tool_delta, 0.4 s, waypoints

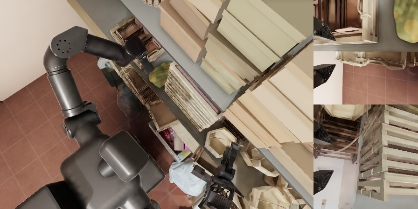R 346 882 57, 45 32 84, 11 -95 30, 50. L -152 993 588, -28 90 34, -77 0 -63, 46. Camera 1531, 0 96 28, 100 0 0

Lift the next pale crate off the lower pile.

R497519441499499500501 L500500500500500500501
